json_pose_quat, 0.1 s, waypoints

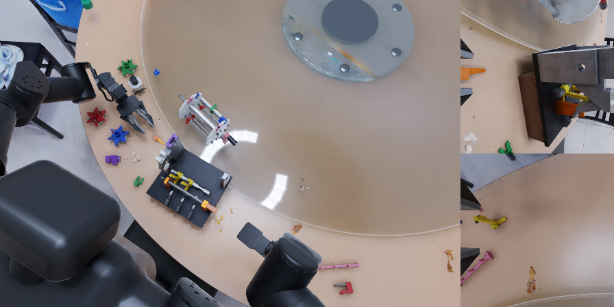R 187 -383 202, -2 -21 -98, 99 -12 1, 43. L 350 251 51, -23 -83 -50, -96 26 1, 32. Camera 162 -221 1010, 26 16 -95, 52 -85 0
{"right": {"position": [0.187, -0.383, 0.202], "rotation": [0.073, 0.745, 0.659, -0.077], "gripper": 0.043}, "left": {"position": [0.350, 0.251, 0.051], "rotation": [0.400, 0.528, -0.687, 0.300], "gripper": 0.032}}

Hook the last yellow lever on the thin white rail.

{"right": {"position": [0.174, -0.384, 0.183], "rotation": [0.148, 0.701, 0.687, -0.124], "gripper": 0.044}, "left": {"position": [0.349, 0.250, 0.050], "rotation": [0.401, 0.527, -0.686, 0.301]}}
